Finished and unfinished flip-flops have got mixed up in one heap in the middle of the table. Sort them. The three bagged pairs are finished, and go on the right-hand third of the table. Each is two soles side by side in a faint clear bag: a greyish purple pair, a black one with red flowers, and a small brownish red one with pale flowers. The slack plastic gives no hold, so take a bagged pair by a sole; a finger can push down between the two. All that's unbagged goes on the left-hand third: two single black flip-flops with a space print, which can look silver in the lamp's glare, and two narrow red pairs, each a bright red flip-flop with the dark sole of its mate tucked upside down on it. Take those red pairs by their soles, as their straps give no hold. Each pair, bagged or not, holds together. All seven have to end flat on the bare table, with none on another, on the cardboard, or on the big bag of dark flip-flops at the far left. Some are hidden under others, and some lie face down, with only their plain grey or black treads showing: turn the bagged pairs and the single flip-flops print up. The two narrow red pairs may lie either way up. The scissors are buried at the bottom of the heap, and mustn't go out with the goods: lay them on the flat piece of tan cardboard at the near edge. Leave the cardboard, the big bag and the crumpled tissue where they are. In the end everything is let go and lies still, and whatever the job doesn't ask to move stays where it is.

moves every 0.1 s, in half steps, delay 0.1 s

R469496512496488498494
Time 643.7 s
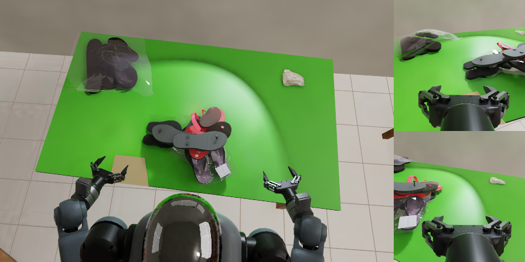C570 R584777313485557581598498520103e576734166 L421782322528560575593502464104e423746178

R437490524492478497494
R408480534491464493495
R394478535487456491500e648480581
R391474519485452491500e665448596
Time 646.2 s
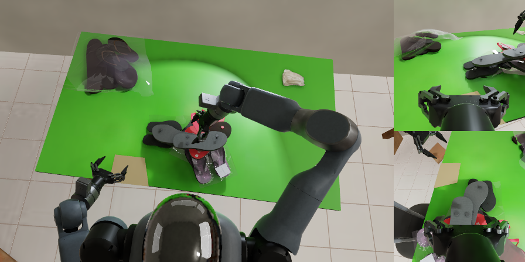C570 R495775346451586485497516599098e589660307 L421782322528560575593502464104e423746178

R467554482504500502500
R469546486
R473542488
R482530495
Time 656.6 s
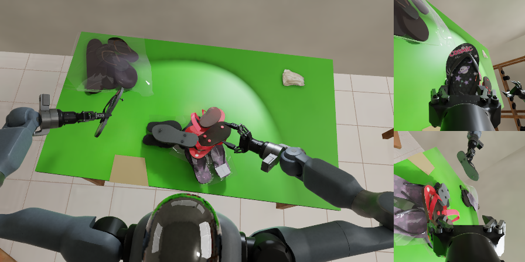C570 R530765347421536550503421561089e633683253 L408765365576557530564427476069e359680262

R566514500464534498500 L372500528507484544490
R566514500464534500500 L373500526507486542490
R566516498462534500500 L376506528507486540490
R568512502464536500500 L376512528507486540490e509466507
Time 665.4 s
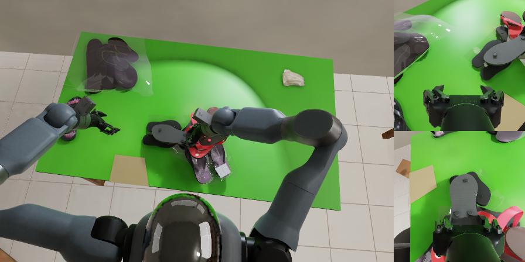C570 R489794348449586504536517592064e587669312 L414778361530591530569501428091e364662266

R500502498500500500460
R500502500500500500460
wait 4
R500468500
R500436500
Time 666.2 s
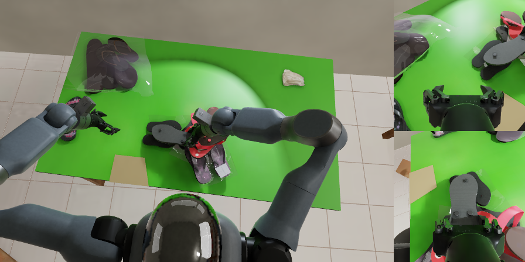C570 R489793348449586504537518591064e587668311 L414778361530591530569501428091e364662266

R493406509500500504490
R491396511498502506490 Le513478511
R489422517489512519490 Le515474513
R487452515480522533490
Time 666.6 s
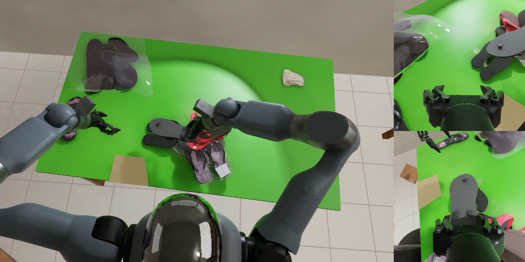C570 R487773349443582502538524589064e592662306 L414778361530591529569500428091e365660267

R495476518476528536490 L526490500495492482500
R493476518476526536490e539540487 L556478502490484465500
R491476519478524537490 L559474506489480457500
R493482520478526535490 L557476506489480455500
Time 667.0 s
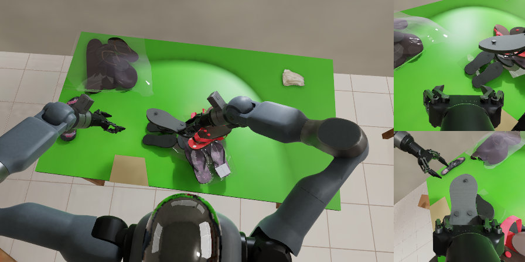C570 R485769352425567502544547577064e599668303 L422775361544586527573484434091e365662267

R493486520476526536490 L550480505489480455500e492526501
R489484521478526537490 L550478505487480455500e494522504
R491486523478526537490 L546482503487480457500
R491486519476524538490 L546482505487480457500
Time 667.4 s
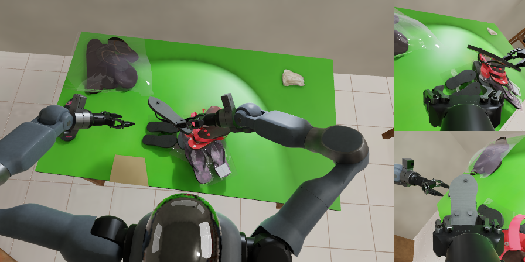C570 R483765356411545509541570558064e606679301 L434770361566569528571453448091e362668267

R491488523476526536490 L546482503487480455500
R489490523476526536490 L546482505489480455500
R487490521478524537490 L546486505487480455500
R489492521478524537490 L548486505487480455500
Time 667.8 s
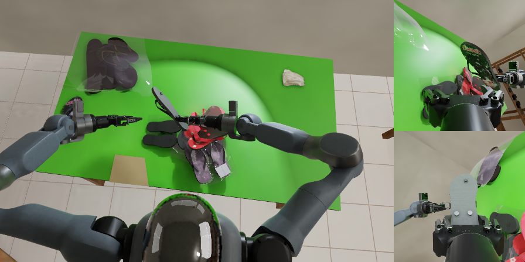C570 R480762362404518522525590535064e608693299 L446764363583543535554423466091e361676268

R489492523476526536490 L548488505487480457500
R490492525476526536490 L554488502487482455500
R486488525476524538490 L559486506487482455500
R482490527476524538490e477552510 L561492508485482455500e513538547
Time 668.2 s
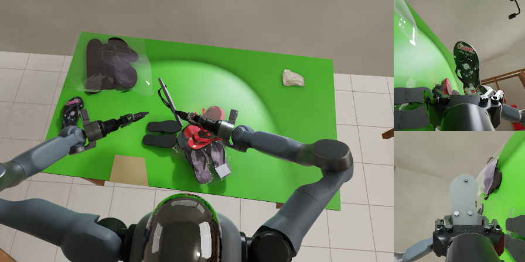C570 R479761366407501537508598518064e608703299 L454760365587520545532408479091e363681275

R489494515487514521490e483524509 L563494516487484457500e519548553
R494500498 L562498524487484459500
L537502514493492478500
L512508499
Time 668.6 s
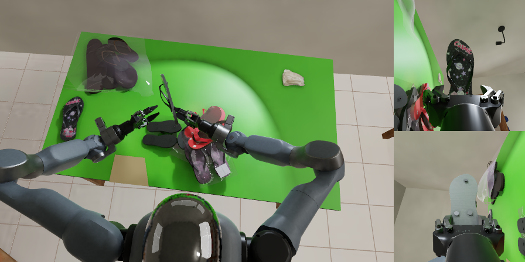C570 R477760369411493545496599509064e605709300 L466758370584498554505401490091e367688285

hold
Le495506492
Le495506492
hold
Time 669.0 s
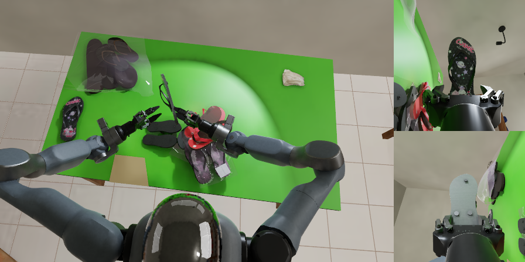C570 R477760369411492545496599510064e605709300 L467759370584498554504401490091e367689286

hold
hold
L517494511498498500500
L533488522496496502500
L548484525496496502500e502512506
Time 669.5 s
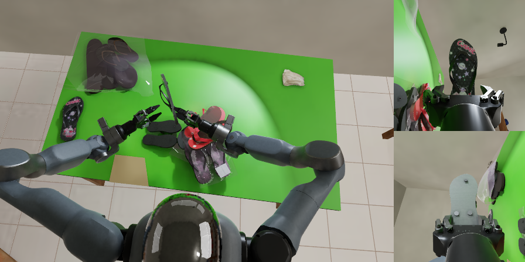C570 R477760369411492545496599510064e605709300 L469759372583500556506400492091e367690287

L548488525496496502500e502520504
L542494523
L542496523
L531500520e507524510
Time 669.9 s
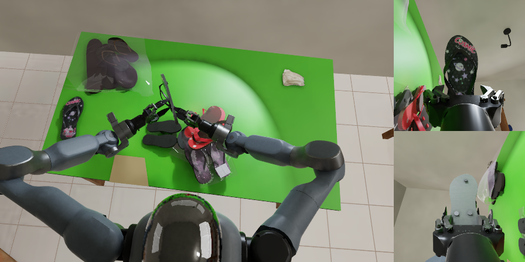C570 R477760369411492545496599510064e605709300 L477757377582502557507400494091e369692289

L519502515e498530496
L505502508
hold
hold
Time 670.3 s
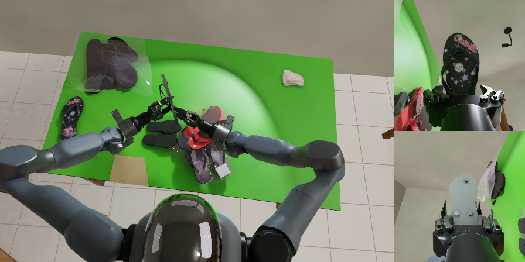C570 R477760369411492545496599510064e605709300 L481757380582502557507400494091e369695290

hold
L502500500500500500460
L502500500500500500460
L502498500500500500460
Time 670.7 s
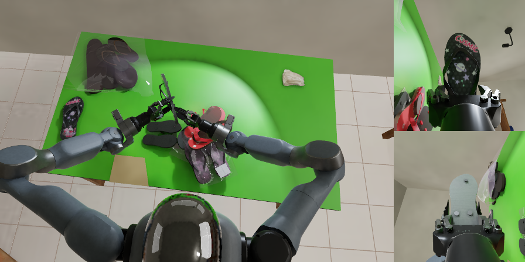C570 R477759369411492545496599510064e605708300 L481758380582503558507400495071e369695290

R498506498 L502494500500500500460
R498506498 L502492500500500500460
R498506498 L504492500502500498460
R500506498 L504494500
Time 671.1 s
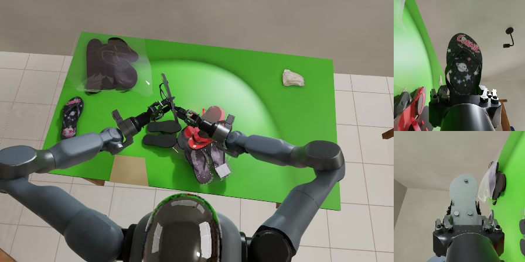C570 R477759369411492545496599510064e605708300 L480758380582503558507400495071e369695290

R500506498 L504494500
L504492500
L504492500
L504492500
L504492500
L504492500
L504492500
R500502498500500500524 L504494500
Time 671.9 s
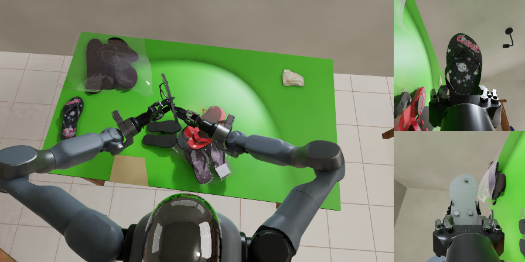C570 R477759369411492545496599510064e605709300 L481758380581503558507400494070e370696290

R500504500500500500524 L502494500
R500504500500500500520 L502496500
R500500500500500500506 L496504502
L494506502
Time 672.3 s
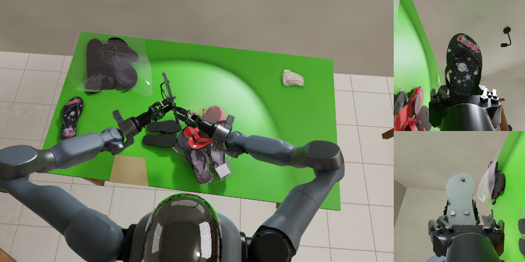C570 R477760369411492545496599510086e606708299 L482756379582501557506400493070e370695290

L494506502
L494508502
R529500486 L494508502
R558502472 L494508502
R590512466503496486500 L467508486
R604510463508492473500 L438508470498500504490e461508430
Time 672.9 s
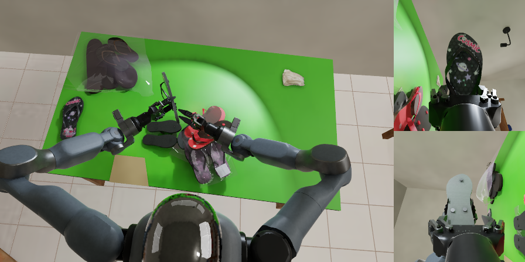C570 R487762363410496543500600510086e612704293 L480755378582500557506400493070e367695286

R615502476514490463500 L404518470495502520490e449498397
R615508476513488457500e552416432 L388518479494506532490
R612504489515488455500 L376510502497508540490
R606506489515488455500 L369514519495508546490
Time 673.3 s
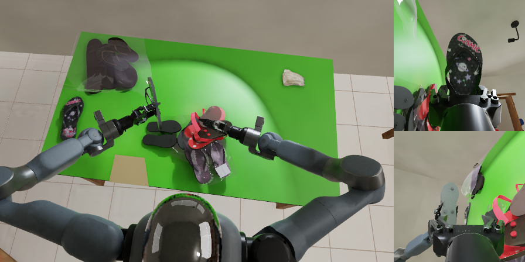C570 R509766358408518536526595519086e623691281 L463758373584516552522403495070e361693271

R602502493515488457500 L368514533495508548490
R600504494515488457500 L372512536497508548490
R598504498515488455500 L374512536497508548490e497500490
R596504498515488455500 L374514532495508548490
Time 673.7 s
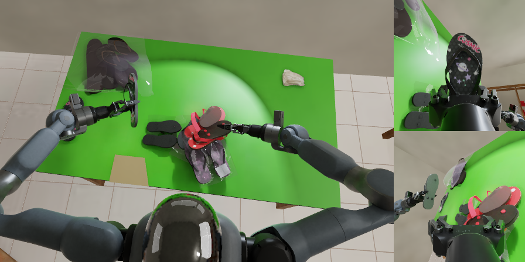C570 R531769355416545530554578531086e628681268 L438761377577547544554416494070e359689264

R594502498515486457500 L377516522495508548490
R596504496515486457500 L356522511494512561490e550326567
R598506496515488455500 L320516512497510570490e556334555
R596506494515488457500 L302518507497510574490e555362541
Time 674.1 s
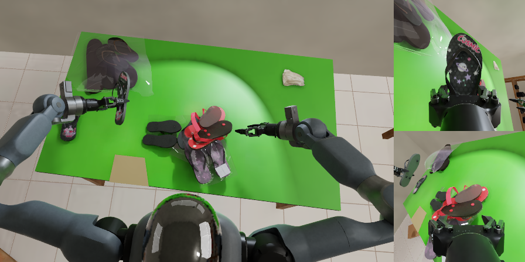C570 R555773353436572528575548546086e631677257 L418766379560572534579439489070e364673272

R600506494515486457500 L329536497496508564490e542420527
R604508493515488457500e504482462 L377564482495508552490
R600506494513488461500e502482466 L406596468493510549490
R598504492512488463500 L428612467493510547490e533488552
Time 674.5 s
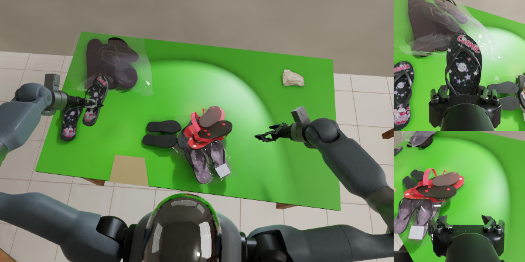C570 R575776351457585530580521556086e633675249 L392774378531590531595473484070e371658279

R582504493508492471500 L456622465493510543490e536498564
R564504494507494480500 L472624464492508539490
R532500498505496490500e497484492 L488610473493504520490
R504496500e494468506 L497594482496502504490
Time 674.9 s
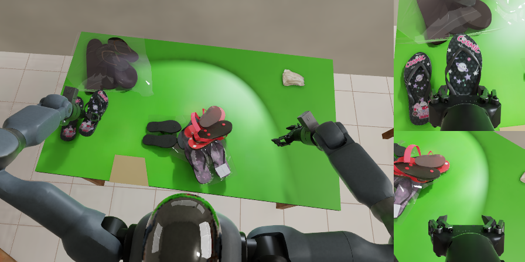C570 R592779349473591533579501561086e633676243 L385800373507596525597499477070e377660291

R498492504 L488572495
R496494504 L486558495
R496494504 L488536501
R496496502e489462517 L488524499
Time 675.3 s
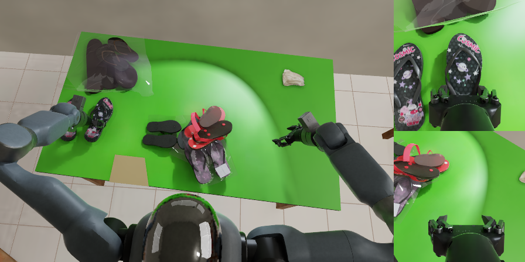C570 R592778349474591533579500562086e633672244 L385811372507597525597499477070e378667296

R496496502e489462517 L490512501
R502494502 L490506499
R498496504 L490502501
R496496504 L490502501
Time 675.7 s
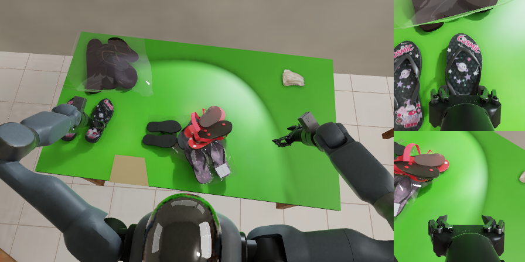C570 R592778349474591533579500562086e631668246 L385813372507597525597499477070e379668297

R496496504 L492502499
R496494504 L494502498
R498494504 L496502498e506496506
R498494504 L496502498
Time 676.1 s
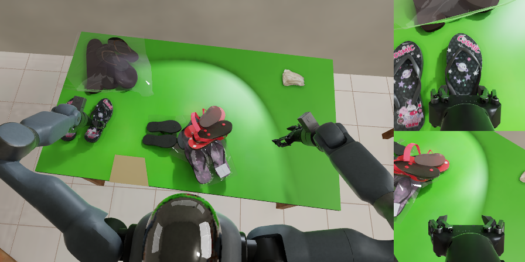C570 R592778349474591533579500562086e631668246 L384813372506597525597500477070e379668297

R498494504 L496502498
R496496504 L496500498
R496496502
R498496502
R498496502
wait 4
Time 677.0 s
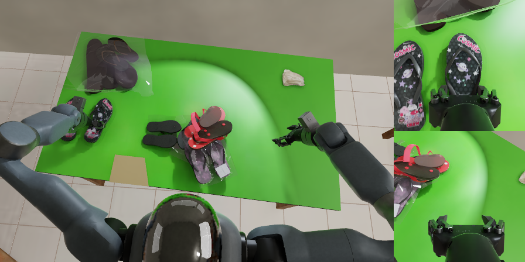C570 R592778349474591533579500562086e631668246 L384813372506597525597500477070e379668298

L500500500500500500531
L500500500500500500531
L500500500500500500527
L500502498500500500510
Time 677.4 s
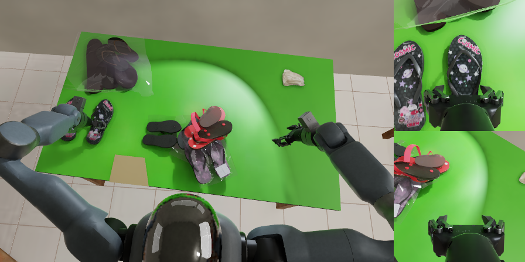C570 R592778349473590533579500562086e631668246 L384813372506597525597500477094e379668298

L500502498
hold
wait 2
L500470496
L498438494
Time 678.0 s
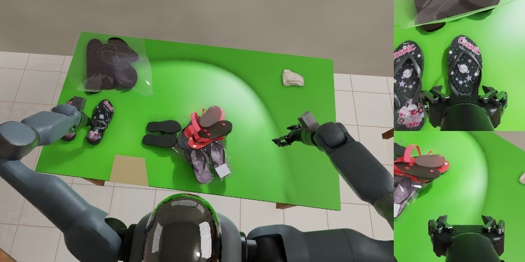C570 R592778349473590533579500562086e631668246 L383812371506597525597500477100e379665296

L512408495500504498500
L525396490500508494500
L561406488501514490500
L589422482499516490500
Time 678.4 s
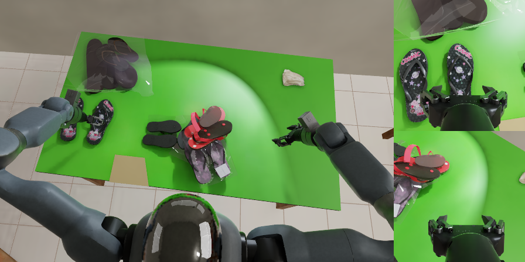C570 R592778349473590533579500562086e631668246 L389792370510596525596497472100e378655288

L613448477497518488500
L621464480499520486500
L625480478499520486500
L627484482499520486500
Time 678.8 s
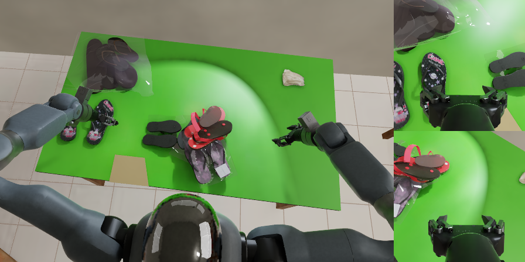C570 R592778349473590533579500562086e631668246 L409784366521595522592489461100e379650285

L629488480499522486500
L627490478499522486500e534486532
L627490478499522486500e539486538
L625492478497522486500
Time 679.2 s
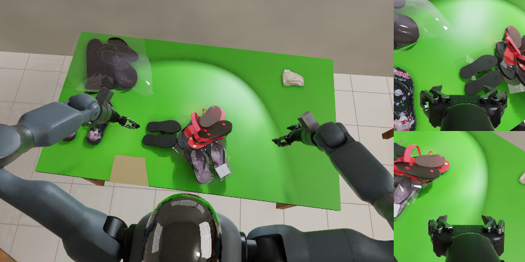C570 R592778349473590533579500562086e631668246 L435781362533592518583480448100e384648290

L625492478497522486500
L625490480499522486500
L625492480499522486500
L625494480499522488500
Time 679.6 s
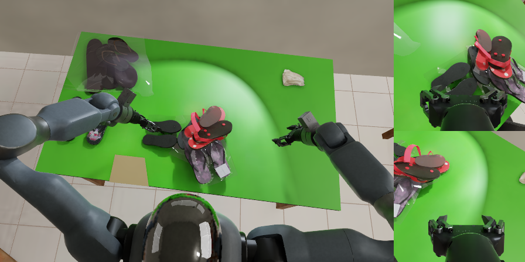C570 R592778349473590533579500562086e631668246 L464779358546588510570471435100e392648299

L625498480499520488500
L623498478499518488500
L611504481497516490500e531532544
L603508485499514490500e529536542
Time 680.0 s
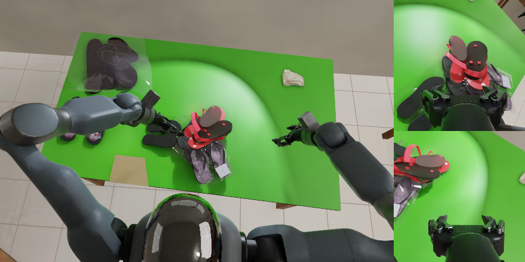C570 R592778349473590533579500562086e631668246 L489779353554584503558465426100e401651308

L583512489499510492500
L571512489500508494500
L538506498
L512502499
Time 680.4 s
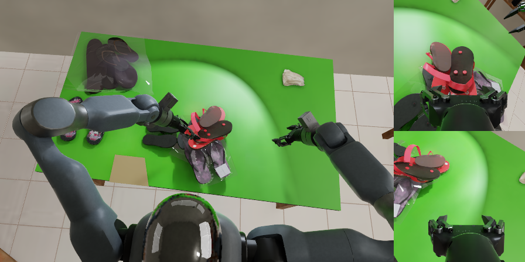C570 R592778349473590533579500562086e631668246 L502781351558582499552462423100e406655313

L500500504
hold
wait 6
L516520501502500500500
L528540500504498502500
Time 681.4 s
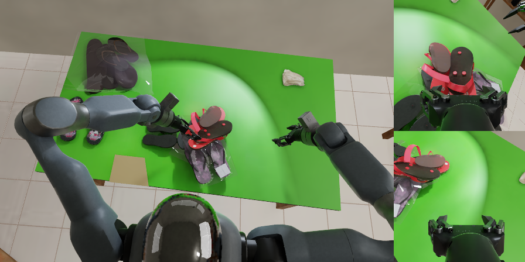C570 R592778349473590533579500562086e631668246 L504782352558581500552463423100e407657315

L534552494502496502500
L536552498504496500500
L530548498e516544523
L526540498e511542519
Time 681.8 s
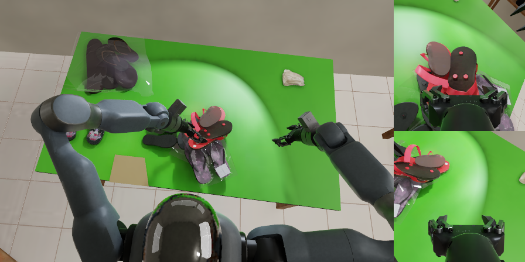C570 R592778349473590533579500562086e631668246 L511793352558582504554465423100e413664320

L518528503
L514520501
L506508502
hold
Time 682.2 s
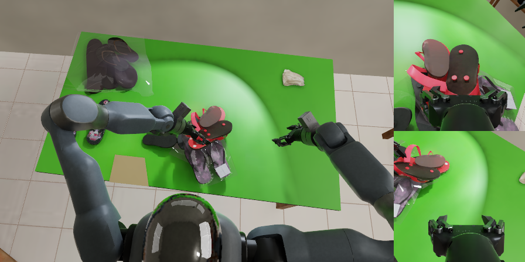C570 R592778349473590533579500562086e631668246 L514797352558582504554465423100e414668322

hold
hold
L500500502500500500460
L500500502500500500460
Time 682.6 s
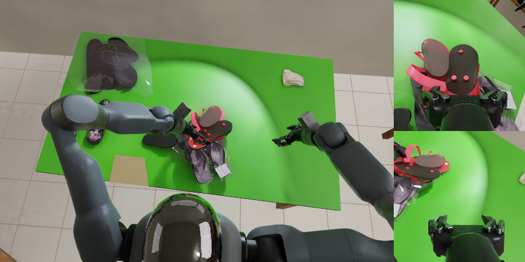C570 R592778349473590533579500562086e631668246 L514797352558582504554465423090e415669323

L500500500500500500460
L500502496500500502460
L500502496500500502460
L502500496500500500460
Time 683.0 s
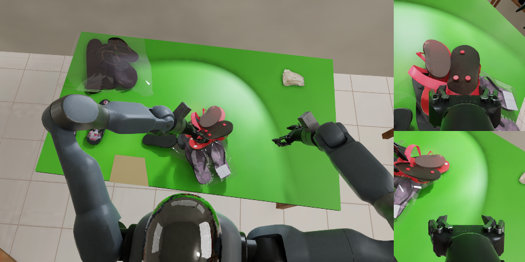C570 R592778349473590533579500562086e631668246 L514797352557582505555466423075e414668322

L502500496
L500500496
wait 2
L496468496
L492436499
L472408508502496500490
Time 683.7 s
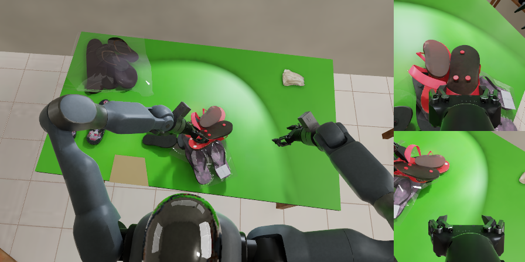C570 R592778349473590533579500562086e631668246 L513793352557582504555466424075e412666320

L452400509506490502490e424450443
L417428515510480505490e399472430
L397454513510474503490
L380486510510472505490
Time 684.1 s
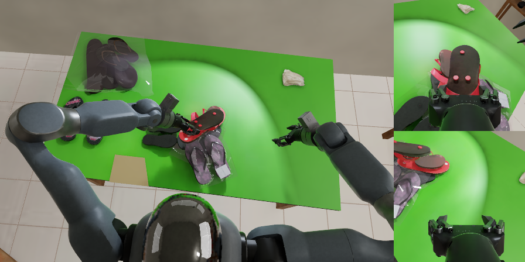C570 R592778349473590533579500562086e631668246 L499777356554583516564471429075e397658309

L379500514514470507490
L381512514514468507490e409538424
L381514514514468505490e411554422
L383518514512466505490
